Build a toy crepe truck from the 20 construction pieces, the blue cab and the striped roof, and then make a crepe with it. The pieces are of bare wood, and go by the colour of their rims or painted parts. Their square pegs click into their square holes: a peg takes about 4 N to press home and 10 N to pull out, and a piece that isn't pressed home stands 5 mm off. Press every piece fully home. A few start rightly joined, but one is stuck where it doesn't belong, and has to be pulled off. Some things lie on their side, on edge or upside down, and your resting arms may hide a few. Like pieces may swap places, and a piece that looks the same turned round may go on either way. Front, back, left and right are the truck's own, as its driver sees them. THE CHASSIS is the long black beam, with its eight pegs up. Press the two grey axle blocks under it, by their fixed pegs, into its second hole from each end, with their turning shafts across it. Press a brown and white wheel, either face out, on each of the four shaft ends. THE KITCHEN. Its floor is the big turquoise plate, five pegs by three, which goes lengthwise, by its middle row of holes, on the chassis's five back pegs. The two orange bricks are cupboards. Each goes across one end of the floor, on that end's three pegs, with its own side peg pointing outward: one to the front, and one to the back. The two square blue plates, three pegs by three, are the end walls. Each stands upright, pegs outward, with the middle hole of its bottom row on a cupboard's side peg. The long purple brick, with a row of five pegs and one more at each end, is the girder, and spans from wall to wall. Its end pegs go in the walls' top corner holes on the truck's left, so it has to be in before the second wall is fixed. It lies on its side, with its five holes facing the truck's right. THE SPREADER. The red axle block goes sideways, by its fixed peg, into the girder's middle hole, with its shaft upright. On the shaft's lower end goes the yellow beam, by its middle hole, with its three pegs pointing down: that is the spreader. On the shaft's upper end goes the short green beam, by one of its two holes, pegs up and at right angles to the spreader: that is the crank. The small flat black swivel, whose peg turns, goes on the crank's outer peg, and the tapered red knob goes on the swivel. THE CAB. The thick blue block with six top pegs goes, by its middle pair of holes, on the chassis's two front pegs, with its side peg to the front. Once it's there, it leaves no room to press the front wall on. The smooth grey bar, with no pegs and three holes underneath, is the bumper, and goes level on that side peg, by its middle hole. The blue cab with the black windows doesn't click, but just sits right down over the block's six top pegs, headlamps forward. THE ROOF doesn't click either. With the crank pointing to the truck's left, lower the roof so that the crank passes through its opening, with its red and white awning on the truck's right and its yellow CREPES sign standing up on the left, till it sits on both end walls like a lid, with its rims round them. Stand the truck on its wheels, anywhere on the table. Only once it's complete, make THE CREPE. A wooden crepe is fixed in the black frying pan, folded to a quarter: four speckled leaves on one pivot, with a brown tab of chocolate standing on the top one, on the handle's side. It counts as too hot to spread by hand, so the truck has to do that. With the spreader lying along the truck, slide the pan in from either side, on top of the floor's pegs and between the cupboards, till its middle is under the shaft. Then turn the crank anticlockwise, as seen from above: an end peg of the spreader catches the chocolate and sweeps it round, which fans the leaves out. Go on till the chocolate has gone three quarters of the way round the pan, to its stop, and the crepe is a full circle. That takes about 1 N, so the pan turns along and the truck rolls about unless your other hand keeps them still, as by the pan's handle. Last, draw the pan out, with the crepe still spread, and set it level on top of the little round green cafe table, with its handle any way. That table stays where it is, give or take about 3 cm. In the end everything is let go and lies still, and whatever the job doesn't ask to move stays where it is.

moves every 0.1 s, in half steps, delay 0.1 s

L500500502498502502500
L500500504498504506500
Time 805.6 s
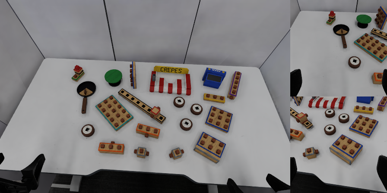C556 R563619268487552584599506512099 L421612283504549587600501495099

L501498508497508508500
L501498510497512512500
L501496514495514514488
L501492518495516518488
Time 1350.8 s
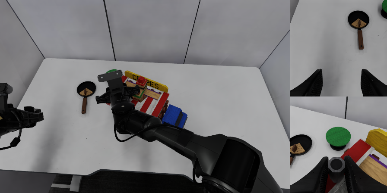C556 R470627349476548584595494530025 L413615315493576564600504506047

hold
hold
hold
R501496492 L505504510502502500500
R505492484 L509508517502504498500
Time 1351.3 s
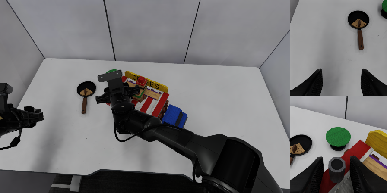C556 R470627349476548584595494530032 L413615315493576564600504506047

R510484473 L514512527504504496500
R513472465 L519518535504506494500
R523460458500502502500 L528530546506508494485
R535456455 L534536552505510492485
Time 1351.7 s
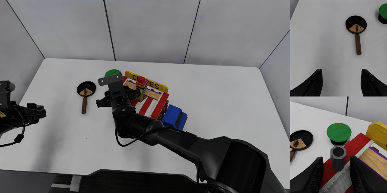C556 R471627345475549583595494532032 L414616319495574567600502505043

R557460460498508502500 L541542559507510489492
R573466462496512502500 L543546565509508487500
R570474471496514502500 L538542555507508489500
R574480472494514502500 L540548553509506489500
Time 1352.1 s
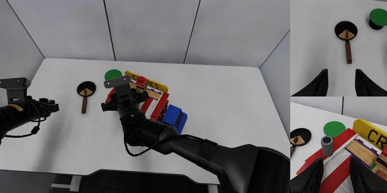C556 R479621338477550583595494530032 L420622329502571570600496501033

R580484474494514500500 L542554553509506489500
R588486471492516501500 L544558557509504491500
R565488481494514502500 L531540540508504493500
R569490483494514502500 L531546534508502495500
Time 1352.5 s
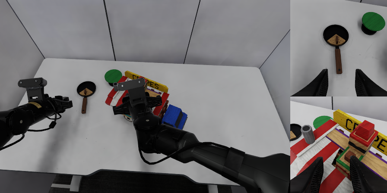C556 R489620333481553583597495526032 L426631337508568573599490499033

R577490480494514500500 L530558532510500495500
R592490475494516500500 L537572537510498495500
R571490483496514500500 L526550526508498495500
R571488483496514500500 L520552521508496499500
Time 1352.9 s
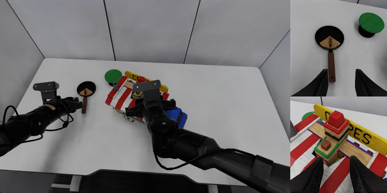C556 R500619330485555582598496520032 L431640343509564576599487499033

R579488478494514500500 L517562515510494501500
R592486475494516500500 L517578515512492505500
R598488473492516499500 L509574507513492509500
R598492469492516499500 L502564500515492513500
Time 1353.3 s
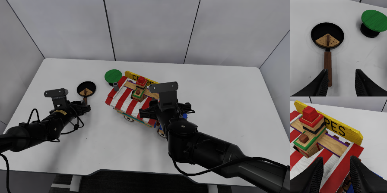C556 R511617326489557581599498514032 L433650345506560580599487503033

R596494467492516499500 L498556494513494515500
R598496469492516499500 L493546492511496515500
R598496471492516499500 L491538493511496515500
R598496471490516499500 L493532492509498515500
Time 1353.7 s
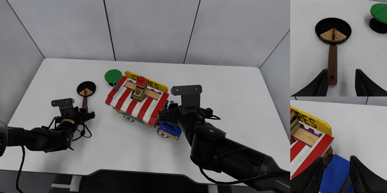C556 R526616322495560580600498507032 L432659345498554584600494506033

R596494469490516497500 L494528496507498514500
R596494469490514497500 L496524500507500512500
R594494469490514497500 L496522504505502510500
R594498465490514499500 L498520506503502508500
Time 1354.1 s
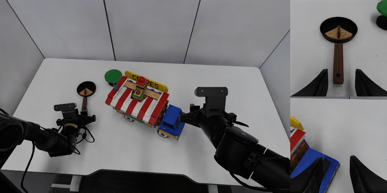C556 R540614318501563577600498500032 L430663345493550586600500508033

R591500461490514499500 L501518508500502506500
R589502457490512499500 L499518510500502506500
R589506459488512499500 L501510510
R587510461484512499500 L502506506
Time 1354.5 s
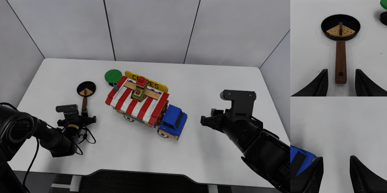C556 R555614312508567574600497492032 L429665346491549587600502509033

R584512464484512499500 L504502504
R581510462484512499500 L504502504
R579506462484510499500 L504502504
R562504467488508501500 L504502504
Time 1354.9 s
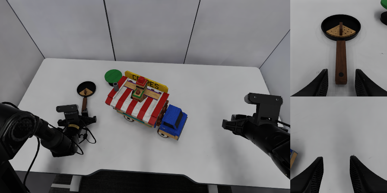C556 R570615307514572568599496484032 L429666346491549587600503509033

R552500470492506503500 L504502502
R544494473496504502500
R536492477
R529492480498500502500
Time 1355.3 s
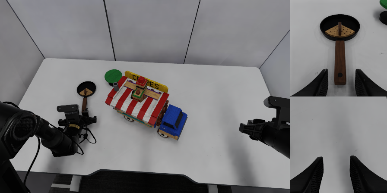C556 R580615303517575564598496480032 L430666346492549587600503508033

R523490482
R517488485502502504500
R507488491
R506486494
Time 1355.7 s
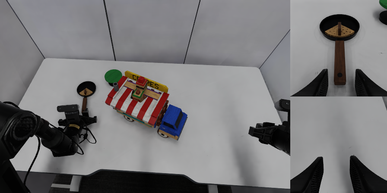C556 R584615300517576563598496479032 L430666346492549587600504507033

R508486493
R511486491504500500500
R509484491
R509484491506500500500
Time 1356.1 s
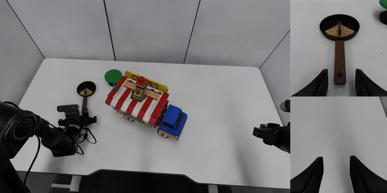C556 R586614299517576563597496478032 L430666346492549587600504507033

R504486494
R498488496
R496490498
R496492498
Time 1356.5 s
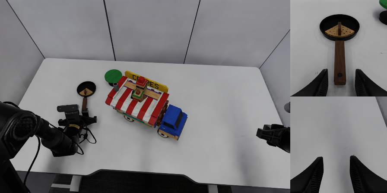C556 R587613299518575564597496478032 L430666346492549587600504507033

R496492498
R498494500
R498496500
hold
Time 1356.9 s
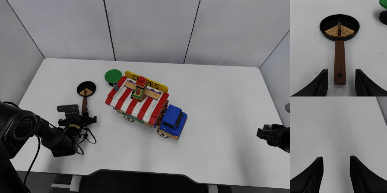C556 R587613298517574564597496478032 L430666346492549587600504507033

hold
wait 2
L497500508
L495502514496500500500
L496508522
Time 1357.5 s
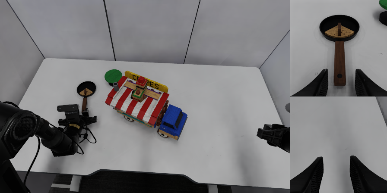C556 R587612298517574565597497478032 L430666347492548587600503507033

L496516522
L498520520
L497520518
L497518514
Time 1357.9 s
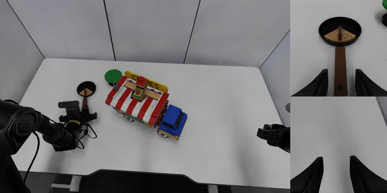C556 R587612298517574565597497478032 L429667351492549587600504507033

L497514512
L499514512
L499514512
L499512508
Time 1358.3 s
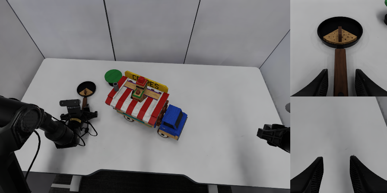C556 R587612298517574565597497478032 L429669354492549587600504507033

L498510502496500498467
L498508498496500498467
L500506498496500498482
L500506498496500500484
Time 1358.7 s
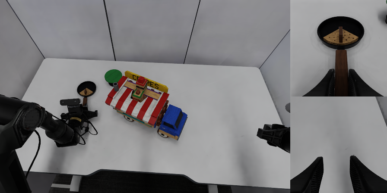C556 R587612298517574565597497478032 L429669355492549587600504507017

L500506498496500500484
L500506496498500500484
L500506496
L500506496
L500506496
L500506496
L500506496
L500506496
L500504496
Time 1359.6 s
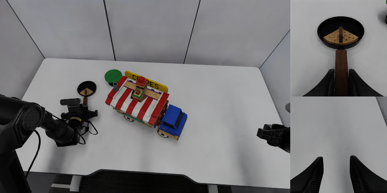C556 R587612298517574565597497478032 L429669355492549587600504507017

L500504496
L500504496
L500504496
L498504496
L498504496
L498504498
hold
L500492498
L502484498
L504470496500498498490
L504456498
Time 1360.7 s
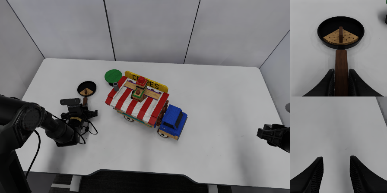C556 R587612298517574565597497478032 L429669355492550586600504507017

L512440493506496498490
L517426493512494495490
L533410481519494493490
L542394477525494492490
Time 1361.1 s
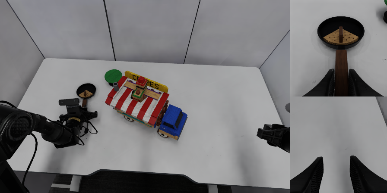C556 R587612298517574565597497478032 L430666351491553584600503509017

L555388460529498490490
L562384447531500490490
L554396442529502488490
L542404443527502488490
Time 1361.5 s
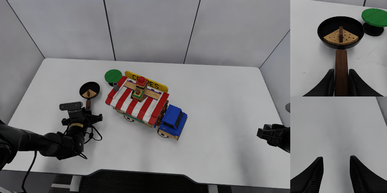C556 R587612298517574565597497478032 L440654341494548588600498508017

L532414447523502488490
L526422442521504486490
L519430436519504487490
L511438439517504485490
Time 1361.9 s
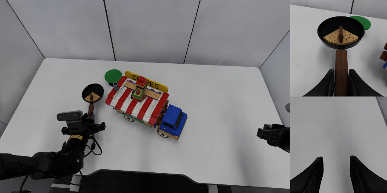C556 R587612298517574565597497478032 L446646329500543590600492504017

L503448436511504485490
L495456430509504483490
L492462448507502487490
L484476449503504488490
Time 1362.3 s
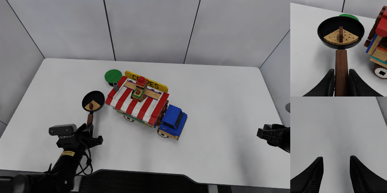C556 R587612298517574565597497478032 L447642317507543590599486499017

L482486443499508488490
L500494444498516494490
L515498453498520502490
L537492465503526510490
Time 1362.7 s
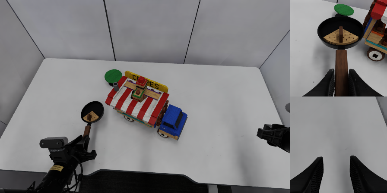C556 R587612298517574565597497478032 L447644306516547587598483492017

L550488472507530512490
L560484471511534513490
L568484467511536513490
L552482478511524509490
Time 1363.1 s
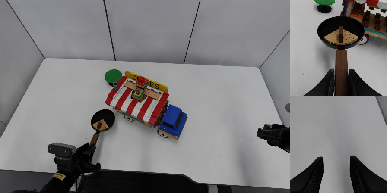C556 R587612298517574565597497478032 L455645300528549583596491473017

L549482478511522507490
L547482478510522505490
L543482483510518503490
L541484491510516501490
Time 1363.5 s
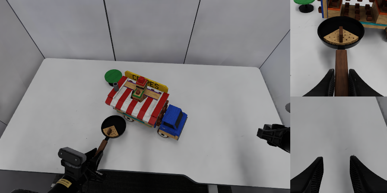C556 R587612298517574565597497478032 L461646295535550579592499460017

L542486497510514499490
L542486499508514497490
L536486503506508496490
L531486510506504494490
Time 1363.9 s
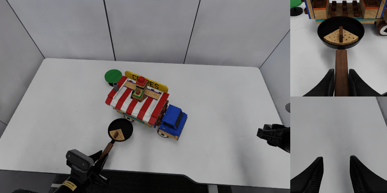C556 R587612298517574565597497478032 L466648294539550577588505452017

L525486514505500492490
L525488516505500490490
L523488518503500490490
L521484514503500490490
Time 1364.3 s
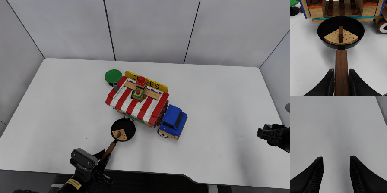C556 R587612298517574565597497478032 L468650295539551577587506451017

L519480511505500492490
L517478507505500492490
L515476507505498492490
L515476507505498490490
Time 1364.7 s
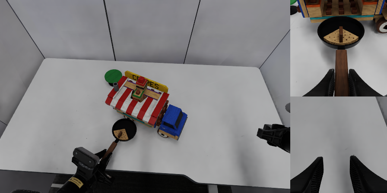C556 R587612298517574565597497478032 L468651296540551576587506451017

L515476507505498490490
L513478507505498492490
L509482507506498494490
L504486506504500496490
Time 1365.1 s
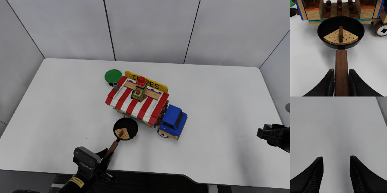C556 R587612298517574565597497478032 L470649296541550577587505451017

L502492504
hold
hold
hold
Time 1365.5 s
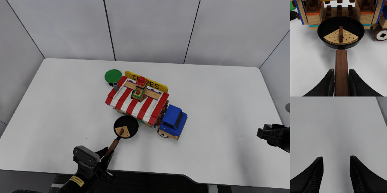C556 R587612298517574565597497478032 L470648297541548577587504451017

hold
L502500506
L505498514498498500490
L516498531
L528502546
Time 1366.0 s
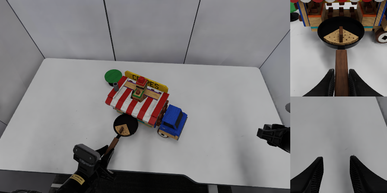C556 R587612298517574565597497478032 L470647299540547578588503453017

L538504557
L541508559498506502490
L531510542
L525512534
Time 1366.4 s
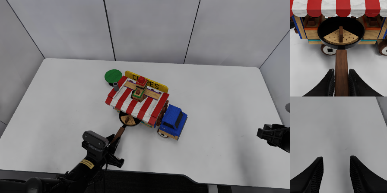C556 R587612298517574565597497478032 L476646308541547578588503452017

L522510532
L520510533
L520510527
L513510515
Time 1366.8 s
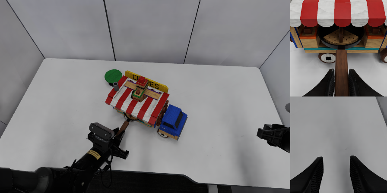C556 R587612298517574565597497478032 L479646314541547578588503452017

L511510511
L509512511
L509512513
L511512513
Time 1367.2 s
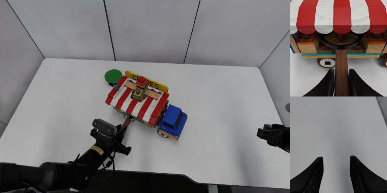C556 R587612298517574565597497478032 L480646317542547578587503452017

L511512513
L509512507
L504514502
L500516498
